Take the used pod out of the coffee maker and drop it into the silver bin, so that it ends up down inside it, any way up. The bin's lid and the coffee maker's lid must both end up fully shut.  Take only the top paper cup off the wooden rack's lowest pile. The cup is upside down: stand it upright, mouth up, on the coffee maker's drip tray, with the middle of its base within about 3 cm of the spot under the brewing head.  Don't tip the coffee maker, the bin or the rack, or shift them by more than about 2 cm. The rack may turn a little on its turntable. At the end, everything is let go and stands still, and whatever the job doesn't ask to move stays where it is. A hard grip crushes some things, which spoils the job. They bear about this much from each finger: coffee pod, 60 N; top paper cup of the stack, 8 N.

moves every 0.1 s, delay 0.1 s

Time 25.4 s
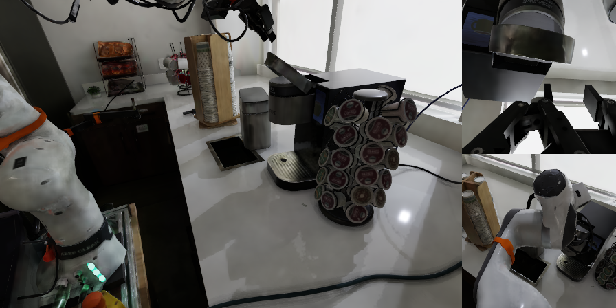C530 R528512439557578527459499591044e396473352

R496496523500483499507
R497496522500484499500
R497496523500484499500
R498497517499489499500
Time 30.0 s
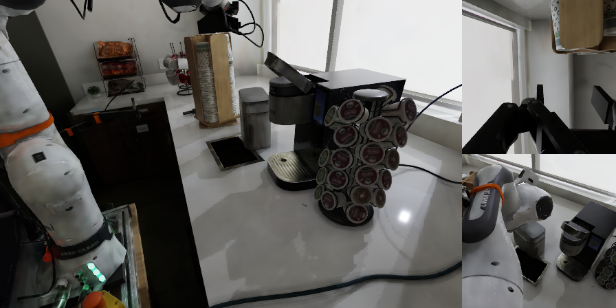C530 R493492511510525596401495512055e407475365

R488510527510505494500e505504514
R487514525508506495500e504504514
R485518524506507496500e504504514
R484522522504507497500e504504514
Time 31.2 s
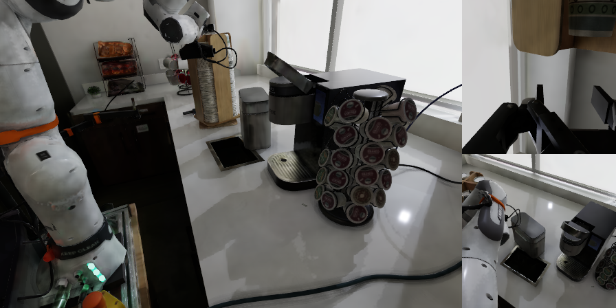C530 R470502533519502598402499519055e409478375

R481530506492504501500e502503507
R482528504492503501500e502502506
R484526502492503501500e501502505
R488524500492502501500e501502504
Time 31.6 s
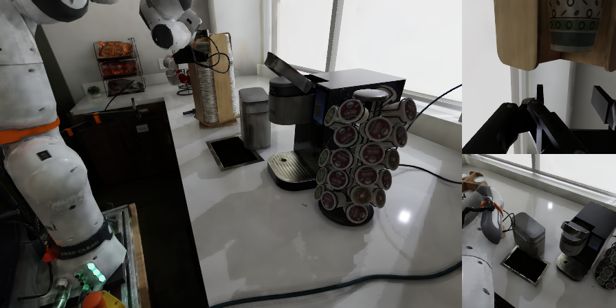C530 R464507536521503598402499521055e410479377

R492522498492502501500e501501503
R496519497493501501500e501501502
R498517496493501501500
R499517495493501500500
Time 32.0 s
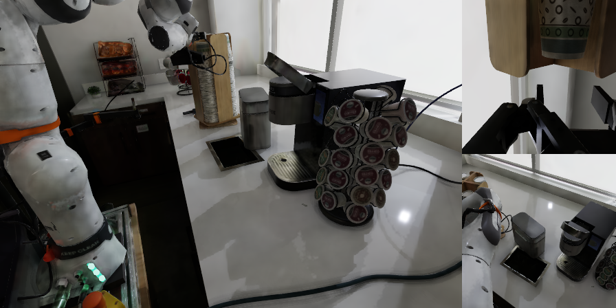C530 R461508537522504598402499522055e410479378

R499517494493501500500
R499517494493501500500
R499514495495501500500
R500510496496501500500
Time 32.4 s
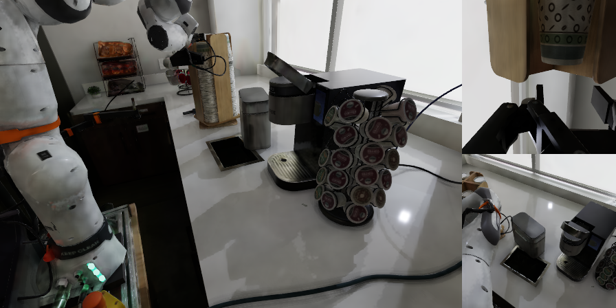C530 R461511537522507597402499522055e410479378

R501506497
R502502498
hold
hold
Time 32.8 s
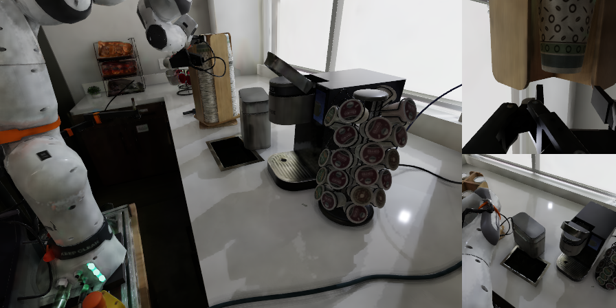C530 R461513536523510597403500523055e410479378

hold
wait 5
R501502506503499500500
R503504511506499499500
R505506517509498498500
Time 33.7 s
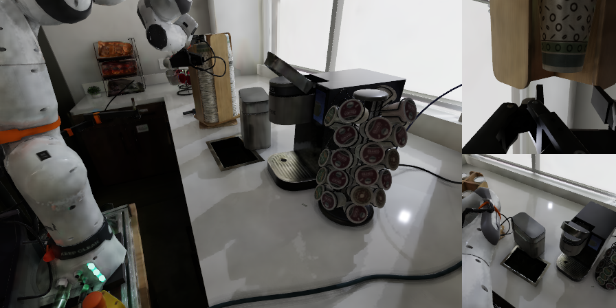C530 R461512536523510597403500523055e410479378

R507508520510498498500
R509508520508499498500
R508505520506499498500
R504501515504499497500
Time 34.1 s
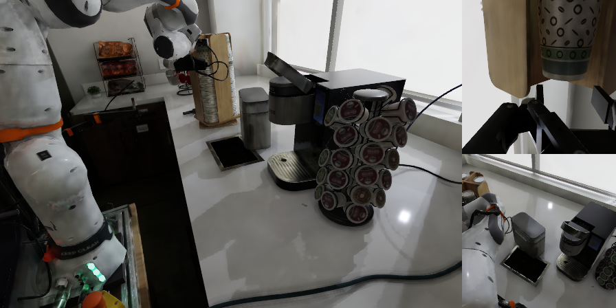C530 R463515541521503598402498521055e413481381

R502497516503499497500
R502496515502499498500e494506514
R502496515502500498500e493506515
R500497512
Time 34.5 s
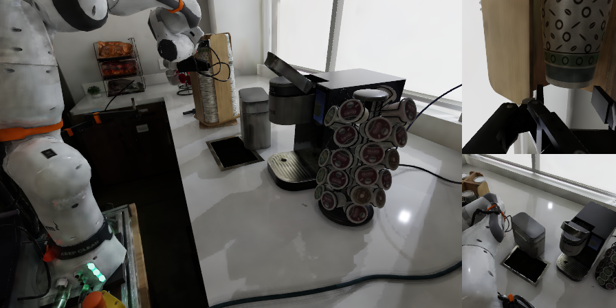C530 R465515545522501598402499522055e414483385

R498497512
R501498512
R504498512
R504499512e493506514
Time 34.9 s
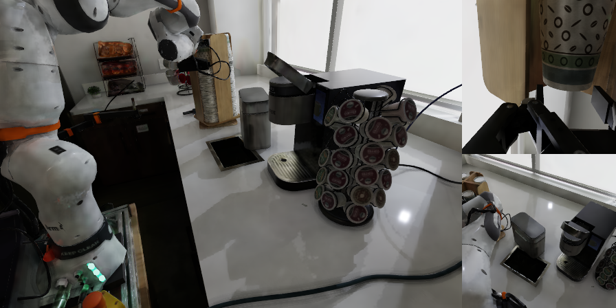C530 R464515547521500598402501521055e412484388

R503499510e492505512
R500499508
R498498506
R500498503
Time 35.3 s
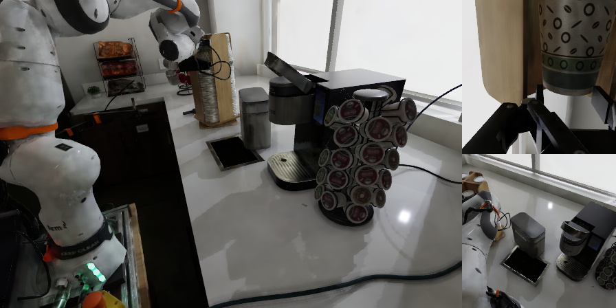C530 R465515550522500598402501522055e411485390

R502498502
R501498502
R499499502
R498499502
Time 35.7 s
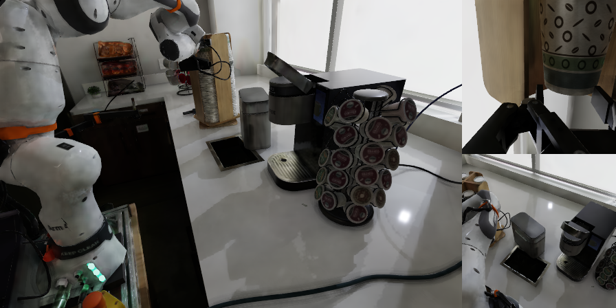C530 R465515550522500598402499522055e411485391

hold
hold
hold
hold
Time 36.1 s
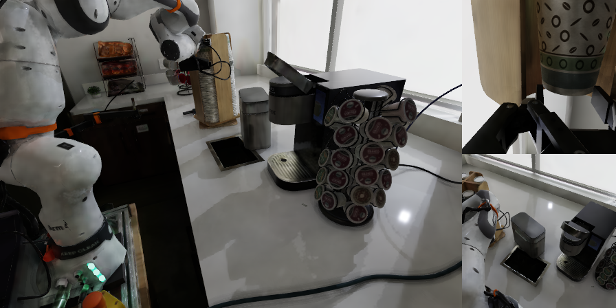C530 R465515550521499598402499521055e411485391

hold
R501500502
R502500505
R502500509
R503500511
R503501512e494508514
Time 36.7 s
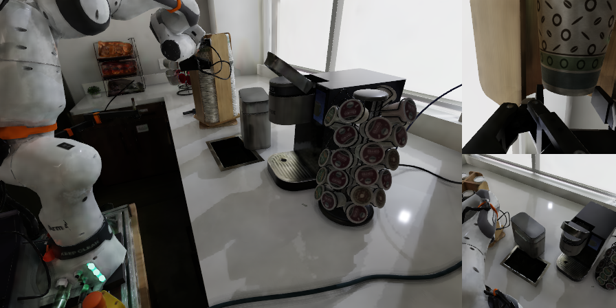C530 R465514551521499598402499521055e411486392

R503501513e492508516
R501502512
R501503511
R502506507
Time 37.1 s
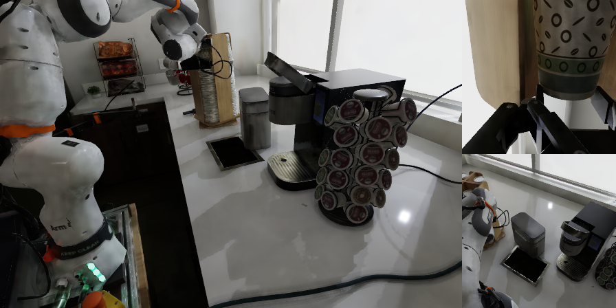C530 R465514554521499598402499521055e409487395

R503509504
R503512502
R502514501e491503506
R502514501e491503506
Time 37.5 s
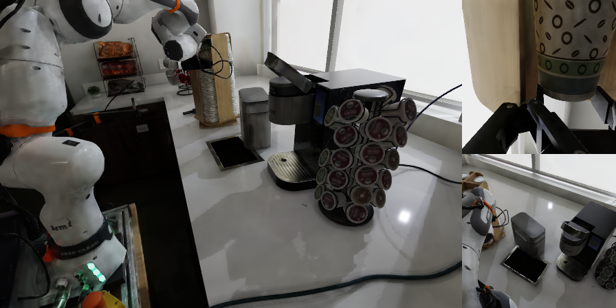C530 R466514556520498598402500520055e409488396

R501514500
R500514499
R500514499
R500514499
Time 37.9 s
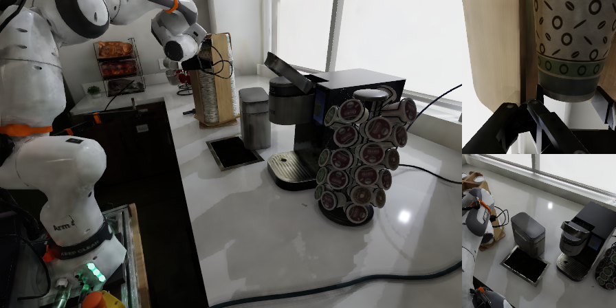C530 R466514556521498598402500521055e407489398

R500514499
R500514499
R500514499
R500516499
R500518499
R500520499
R500522499
R500522499
